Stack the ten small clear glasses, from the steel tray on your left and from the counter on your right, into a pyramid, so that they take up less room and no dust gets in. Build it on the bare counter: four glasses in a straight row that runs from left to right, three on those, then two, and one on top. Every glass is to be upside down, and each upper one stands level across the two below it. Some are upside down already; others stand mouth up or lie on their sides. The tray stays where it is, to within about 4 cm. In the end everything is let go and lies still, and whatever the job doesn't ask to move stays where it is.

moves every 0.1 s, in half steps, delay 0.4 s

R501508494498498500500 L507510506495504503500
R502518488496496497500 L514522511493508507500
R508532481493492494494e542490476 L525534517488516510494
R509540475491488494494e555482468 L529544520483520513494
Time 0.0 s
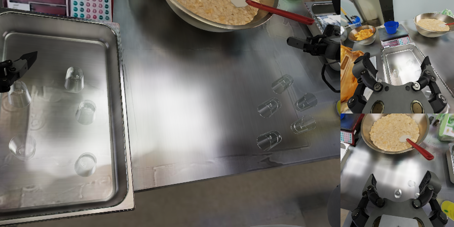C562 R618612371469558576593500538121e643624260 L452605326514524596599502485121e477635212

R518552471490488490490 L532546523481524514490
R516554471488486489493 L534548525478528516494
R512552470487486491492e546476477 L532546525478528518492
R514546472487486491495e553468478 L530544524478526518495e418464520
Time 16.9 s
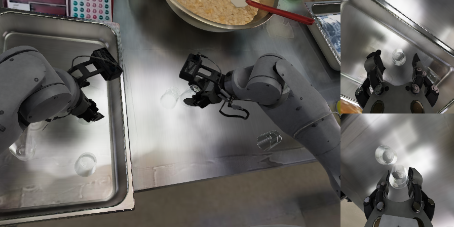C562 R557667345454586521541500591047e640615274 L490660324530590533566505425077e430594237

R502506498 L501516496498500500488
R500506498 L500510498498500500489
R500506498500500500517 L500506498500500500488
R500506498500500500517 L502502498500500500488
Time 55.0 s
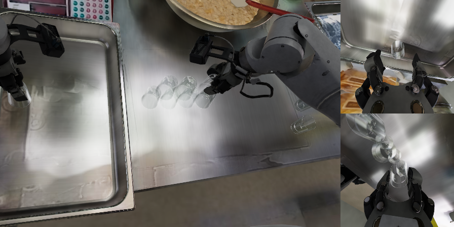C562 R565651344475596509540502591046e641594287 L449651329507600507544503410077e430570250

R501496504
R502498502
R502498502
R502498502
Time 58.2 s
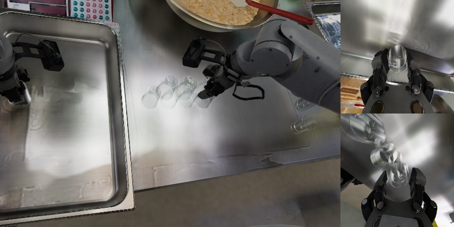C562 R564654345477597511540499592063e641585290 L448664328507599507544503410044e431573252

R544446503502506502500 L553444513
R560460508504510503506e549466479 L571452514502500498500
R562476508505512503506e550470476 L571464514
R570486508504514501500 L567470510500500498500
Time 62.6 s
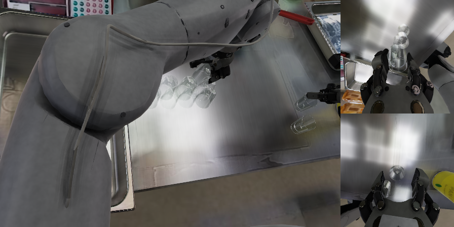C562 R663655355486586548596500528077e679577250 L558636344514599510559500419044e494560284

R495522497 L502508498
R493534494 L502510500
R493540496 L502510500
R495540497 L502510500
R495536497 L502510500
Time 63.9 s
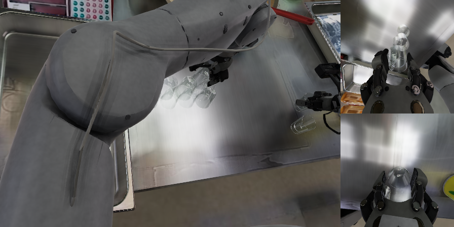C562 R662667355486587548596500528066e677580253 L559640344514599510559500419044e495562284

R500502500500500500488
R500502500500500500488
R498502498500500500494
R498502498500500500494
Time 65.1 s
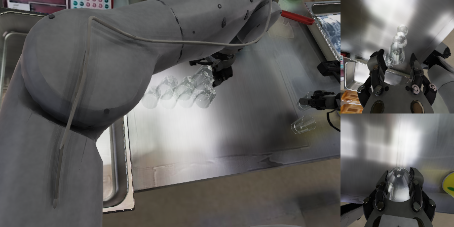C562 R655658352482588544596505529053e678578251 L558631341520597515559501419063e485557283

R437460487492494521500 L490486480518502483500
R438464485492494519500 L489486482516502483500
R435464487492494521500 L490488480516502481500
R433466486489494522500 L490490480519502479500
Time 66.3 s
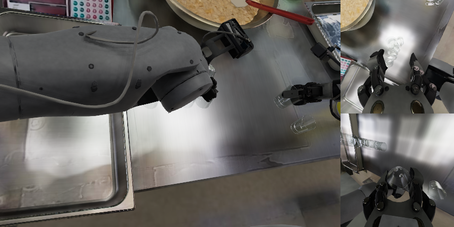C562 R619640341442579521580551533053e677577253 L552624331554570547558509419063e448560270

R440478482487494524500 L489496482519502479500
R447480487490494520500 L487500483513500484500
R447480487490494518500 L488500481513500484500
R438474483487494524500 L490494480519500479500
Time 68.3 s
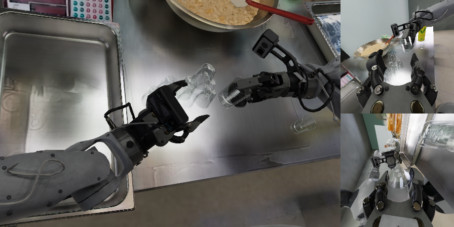C562 R562617323403518484517598510053e666592268 L543614313577485563564518426069e431584246

R469488483496496507500 L498494489506500493500
R474490489497498505500 L498494491505500495500
R480492490 L499496494505500497500
R483494492499500504500 L499496496505500497500e502512492
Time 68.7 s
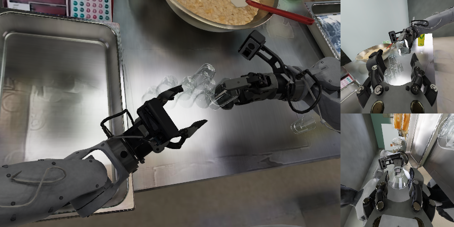C562 R554614320402511481509599507053e663595269 L542613311575476561565518427069e431587246

R485494493 L499498496e502512492
R485494493499498504500 L498498498503500496500
R485494493497498504500 L499496496
R485496493 L499496496503500496500
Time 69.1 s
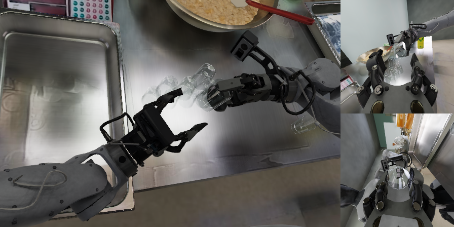C562 R550613318402508481507600506053e662596270 L542612309575472560566518427069e431589245

R491498496 L500496498
R496498497
hold
Re496510497
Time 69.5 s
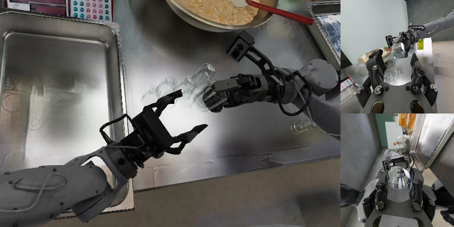C562 R547612317402506480505600504053e661596271 L542612308574469559566518427069e432590244

Re496510497
hold
hold
hold
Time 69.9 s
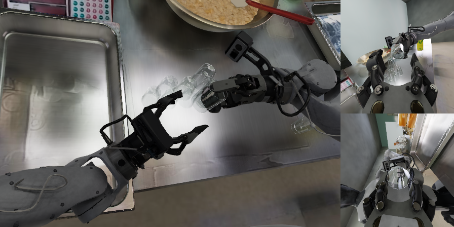C562 R547612317402506480505600504053e661597271 L542612308574469559566518427069e432590244

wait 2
L507500507
L514502513
L522500521
L526500524
L526496524
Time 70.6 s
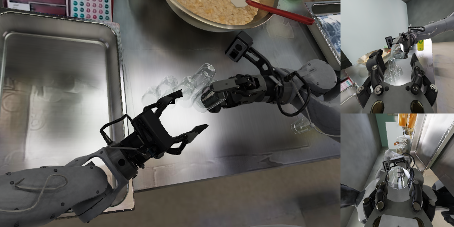C562 R547612317402506480505600504053e660598271 L542612308574469559566518427069e432591245

L522496523
L518496520
L515496515
L508498510500500500494
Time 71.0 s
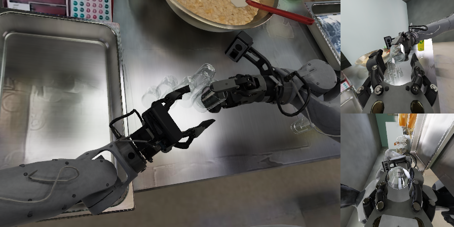C562 R547612317402506480505600504053e660598271 L547612313574469559566518427069e435593248

L505498507500500500494
L501498504500500500488
L502498502500500500488
L500498502500500500488
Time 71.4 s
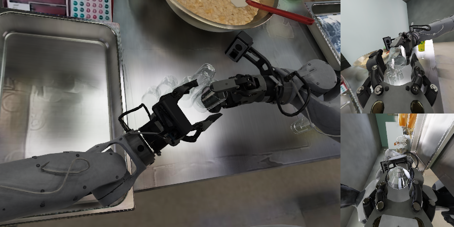C562 R547612317402506480505600504053e660598271 L550612316574469559566518427066e438594251

L500498502500500500488
L500498502500500500488
L500498500500500500488
L500498500500500500494
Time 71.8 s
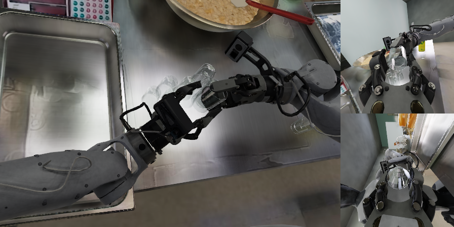C562 R547612317402506480505600504053e660598271 L550612316574469559566518427052e438594252

L500500500500500500494
R500500500500500502519 L500500500500500500494
R500500500500500502519 L500500500500500500504
R500502500500500500514
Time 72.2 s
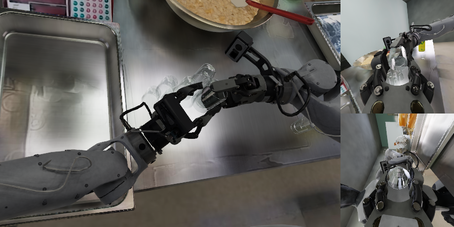C562 R547612317402506480505600504053e660598271 L550612316574469559566518427047e438594252

hold
hold
hold
hold
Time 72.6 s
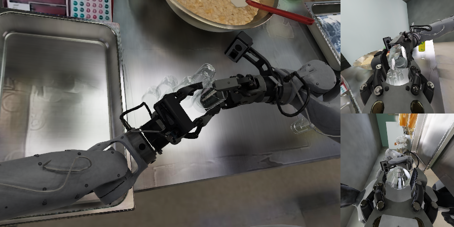C562 R547612316402505480504600504071e660598270 L550612316574469559566518427047e438594251

R517498506 L486500487
R534498513 L470502476
R557502522505502497500 L465508481495500505500
R569504524507502493500 L467516489490500510500
R559504522507502493500 L476510495492500509500e477486473
R558510518511502488500 L486510507489500512500e484486480
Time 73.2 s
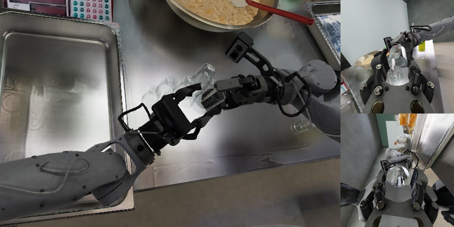C562 R550612317402505479504600504071e661597270 L548611314574468560566518427047e436593250

R565518513516500483500 L494510517484500517500
R572518517518500483500 L496506522484498517500
R572518517520502482507 L498504522482498519500
R572520517520502480507 L498506520480500520500
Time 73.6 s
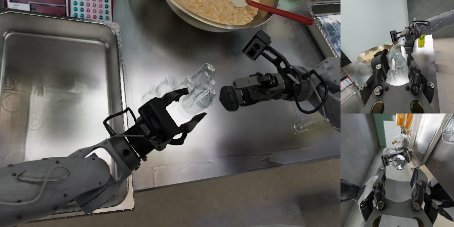C562 R561614320403511479510599509071e665594267 L543615313576479562565518426047e432589245

R559516512516500483500 L498498518487500516500
R559518512518500483500 L498500518484500517500
R567522512522500480500 L500508520479500522500
R557516512516502483500 L498498518487498516500
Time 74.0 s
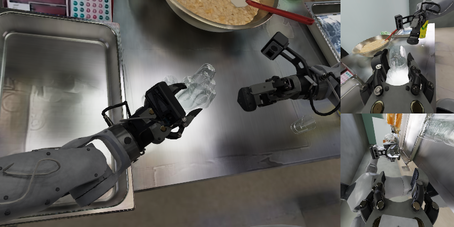C562 R575619322406527481523595523077e669590264 L542618317577500564563516424047e430584245

R555514511516502483500 L501498516487500516500
R563520511523500478500 L502508519479500522500
R549514508518500483500 L503498517487500516500
R549512508515500485500 L503496517487500516500e507492516
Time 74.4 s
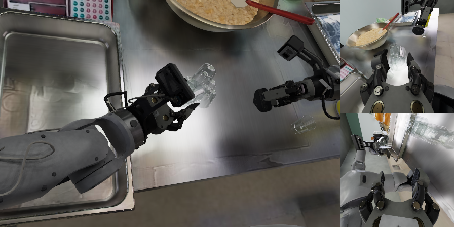C562 R587623324410541485534588534077e672586261 L542620321575518564562515423047e429579246

R562520508520498480500 L500508520479498524500e514488523
R549514508516500483500 L502496519487500516500
R547512508517500485500 L505496517487500516500
R560520508522500480500 L498510520479498522500
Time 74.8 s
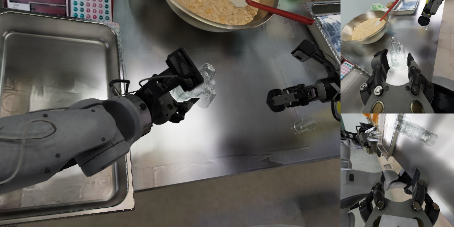C562 R597628325416554490545577545077e675583257 L542623324571537560560512421047e430575250

R550516506515502485500 L502498519487500516500
R548516504513500484500 L502498519487500516500
R560524506521498478500 L500508518479500522500
R548518504516500483500 L504500519487500516500
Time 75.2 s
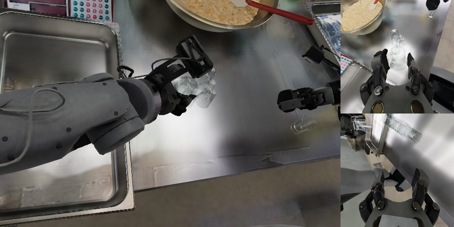C562 R608632327425566498554563556077e677581254 L541625328563556554560509420047e434572255

R547520501513500484500 L504500521489500516500
R558528504519500479500 L500510518479500522500
R553522503513500484500 L502502519485500515500
R553522501513500484500 L504502521487498516500e537496530
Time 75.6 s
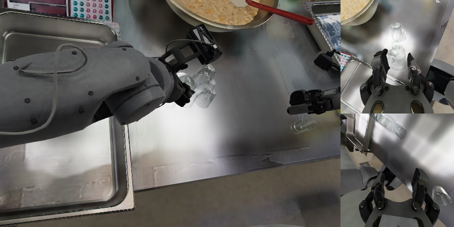C562 R618636328434575507561549562077e679578249 L541626331555569547559508420047e439568262

R562530507518500481500 L500510520481498521500
R555526499514500482500 L507506518485500515500
R553528499513500484500 L504506519487500516500
R559530502516500483500 L502510519482500519500
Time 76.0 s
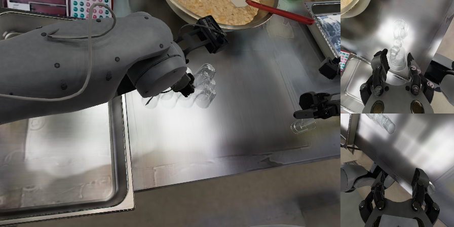C562 R628640330443581516566533568077e680576244 L541629334544582537559505419047e447565269

R561532500514500482500 L502510521484498517500
R535518497506500491500 L501506515492498511500
R527520497503500495500 L504510509494500507500
R528522502505500495500 L504512509493500507500
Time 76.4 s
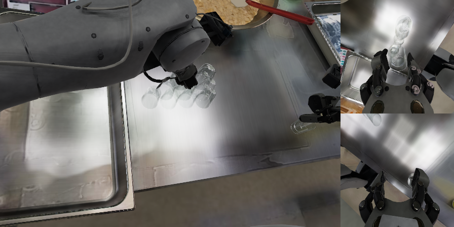C562 R641647332455585527569513572077e682573240 L541631338532592525558502419047e457564275

R531524498503502495500 L504512509493500507500
R525520497503500495500 L504512509495500505500
R521516498503500495500 L503510507495500505500
R517514497 L502510502495500505500
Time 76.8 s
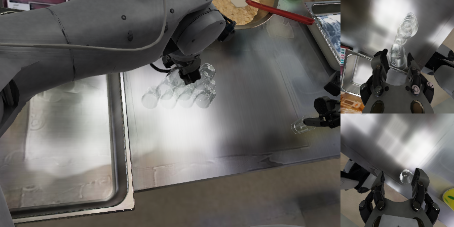C562 R646650332459586531569507572077e682572238 L542633340527594521559501419047e463563279

R516512499500502498500 L502508502
R515512499503500496500 L502508502497500504500
R513510498 L502508502
R513510497500500498500 L504508503495500503500
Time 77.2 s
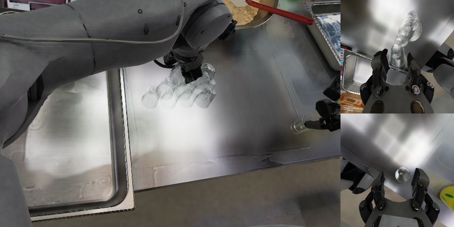C562 R650653333461586533569503573077e682572238 L543634341523596518559501419047e468563280

R511508498 L500506500
R507504497 L500504500
R503502496 L498504498
L498504498
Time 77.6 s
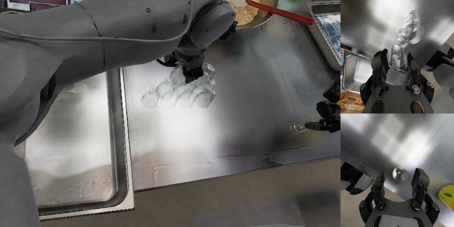C562 R652655333463586534569501573077e682572238 L543635342521596516559500419047e470563281

L500504498
L500504498
L500504498
L498502498
L498502498
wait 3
R500512500 L502504498
R502522500 L507506497
R502534500 L509510498
R500538500 L510512500
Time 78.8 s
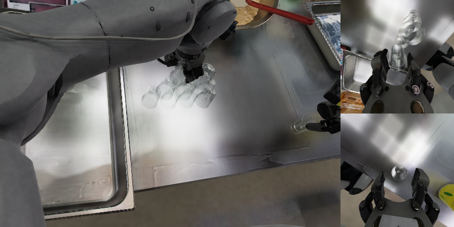C562 R653655332463586534569501573077e682572238 L543636342521597515559500419047e472564281

R500538500 L505510503
R500536500 L504508503
R500528502500502498494 L502508502
R498524500500502498494 L502508502
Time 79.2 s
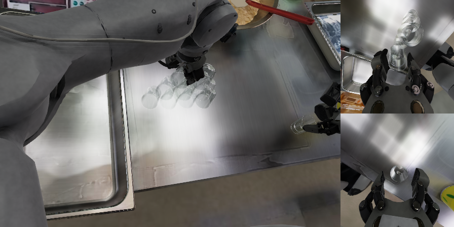C562 R653661333463586534569501573077e682573239 L544637342521597515559500419047e472564282

R496514499500500500489 L502504502
R498510500500500500492
R500504502500500500488 L502500502500500498517
R500504502500500500488 L502500502500500498517
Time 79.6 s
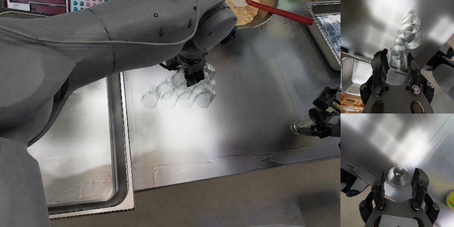C562 R654666333464587535569500572073e681575241 L545639342521597515559500419047e473565282

R500502502500500500488 L500500502500500498512
R498502502500500500488
R498500500500500500488
R498500500500500500488
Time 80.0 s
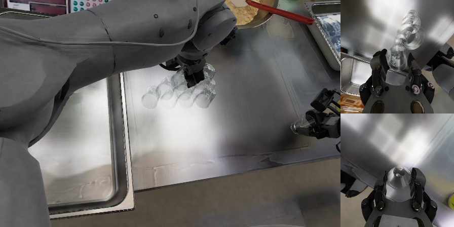C562 R653667332464587535569500572058e681576241 L545639342521597515559499419061e473565282

R500500500498500500494
R502500500498500500494
R500482502500500500494 L500482500
R498464502500500500504 L500462500
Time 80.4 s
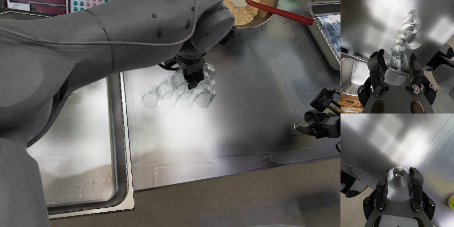C562 R653667332464586535569500572051e681576241 L545639342522597515559499419063e473565282

R473442503499500506500 L498448489507500495500
R449432502496500509500 L494446478513500488500
R434438501491500514500 L493462476515502485500
R434448501489502516500 L493474482518502483500
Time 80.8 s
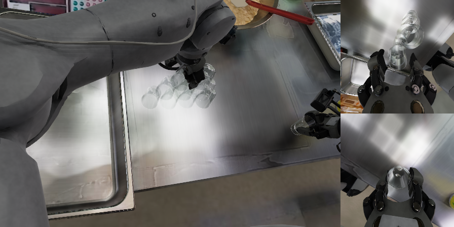C562 R653665331464587533569501572051e682575240 L545636342522597514559499419063e470564281

R434456501488500518500 L494484480518504483500
R456470503494498511500 L495492487510502490500
R456472503491500513500 L495494487511500488500
R441468498486502520500 L497488485516502481500
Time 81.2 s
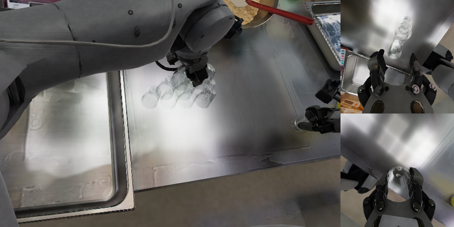C562 R642654330456586527570513570051e682574240 L544628338532592524558501419063e461562277

R438466502488502520500 L494492480516502483500
R438466502486502520500 L494492480516502481500
R435464499483502521500 L494490478519502479500
R443470501486500518500 L491494482516502483500
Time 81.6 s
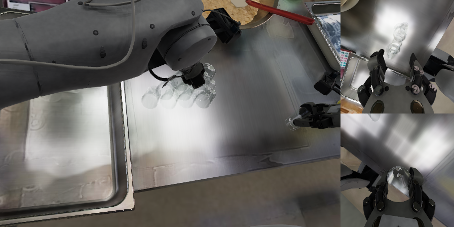C562 R631649328447582519568528568051e681575242 L544626335542584533557503418063e451564272

R443472501486500518500 L494496480516502483500
R435468499483502521500 L494494480519502479500
R447472501488502518500 L494498480514502482500
R447472499486502520500 L492500480514502482505
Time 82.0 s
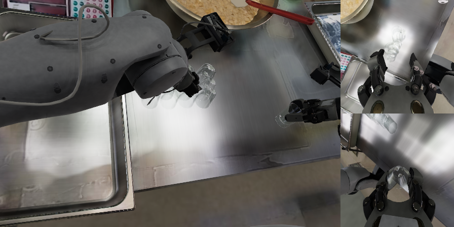C562 R619643327436576510564545563051e680578246 L543623332554573542557506418063e442568264

R437468497481502523500 L494496478519502479505
R447474499486500518500 L494502480513500484500
R447474499486500518500 L494502480513502484500
R439470498483502523500 L494496480519502479500
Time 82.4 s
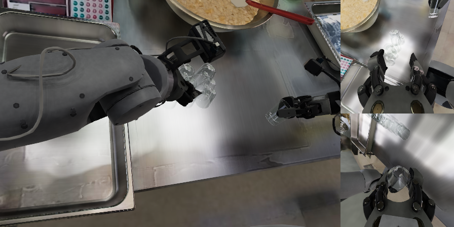C562 R608638326426567503558561555051e678580251 L543621329564558550556509418065e435571257

R447476497488500518500 L491504482513500484500e483526464
R448478495486502518500e487526516 L494504480513502484500e486528467
R438472493481502523500e484530517 L494492480519502477500
R444478493484500519500 L493500482514502482500
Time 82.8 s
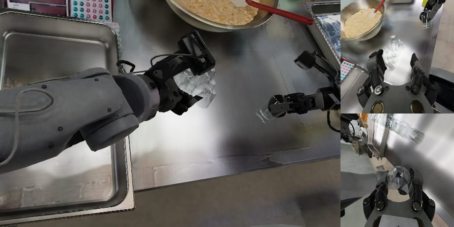C562 R597632325417555496548575546051e676583254 L542619325572541556556512418068e430575249

R446480493484500517500 L493504482511502484500
R438472493481502521500 L494496480516502481500
R442478494486502520500 L491504482513500484500
R440478492486500518500 L493504482513500484500
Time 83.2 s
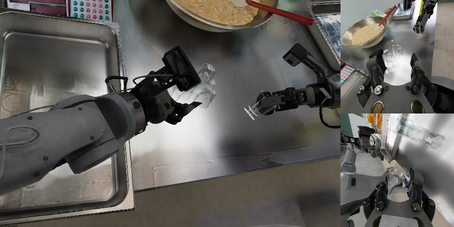C562 R585627323410542491537586535051e673588258 L541617321578522558556514419068e427580243

R435474489481500521500 L493498482516502481500
R437474489484500519500 L493502482514502482500
R439476488486500518500 L493502482513500484500
R433472486484500519500 L496498479516500483500
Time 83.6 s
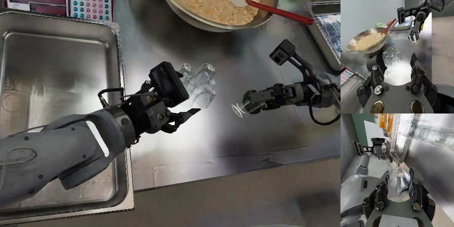C562 R575623323405530489527593525051e671591261 L540616318581506559557516420068e427583240

R433474486484500519500 L496500479516502483500
R455484491491500513500 L498504487508502491500
R464488488494500507500 L502502492505500495500
R466488489493500507500 L504494491507500493500
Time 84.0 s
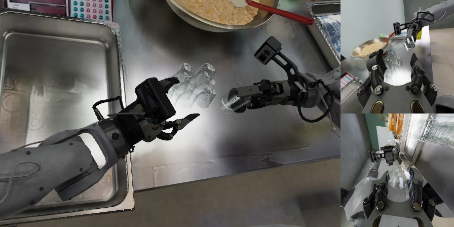C562 R563618321402515488514598513051e667595263 L539614314581488557559518421068e427586238

R464488487494498507500e485522505 L506498489506500493500
R471492490497498505500e485522503 L506500491503500495500
R475488493497500505500 L504500493503500496500
R480490496497500505500 L503500495503500496500
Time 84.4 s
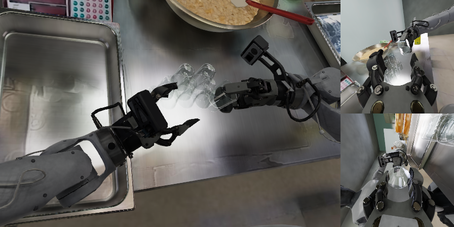C562 R554615319401508488507600507051e665598265 L539613311580479556559519422068e428589238

R483490494 L503500495503500496500
R484492497497500504500 L503500495
R484492497 L503500496502502498500
R485494495497500504500 L503500495504502499500
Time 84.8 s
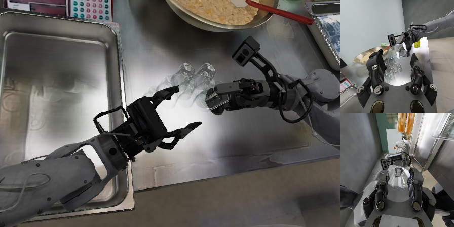C562 R550614317401504487504600505051e663601266 L540612309579475555560518422068e429590238

R489494496 L503502496e503512495
R495496497 Le501510494
R496496499
hold
